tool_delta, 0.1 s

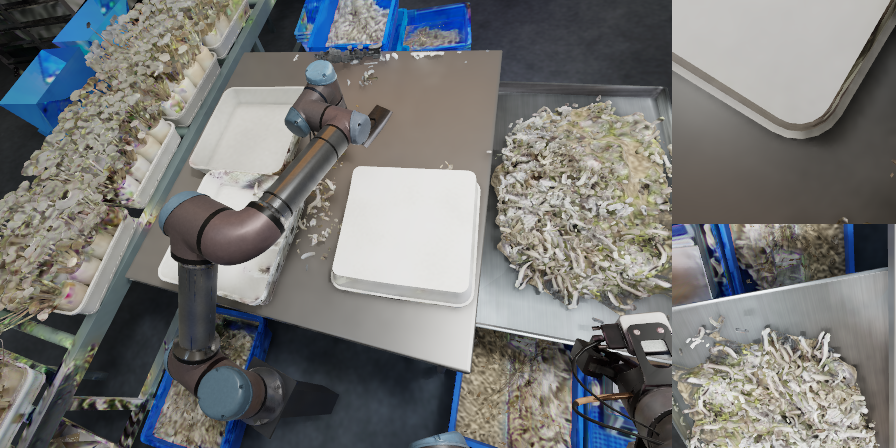R 279 617 62, 24 86 45, -90 2 44, 88. L -183 905 779, 2 100 6, -95 4 -32, 87. Camera 1058, -21 86 46, 97 24 0

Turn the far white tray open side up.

L533505524495506473501
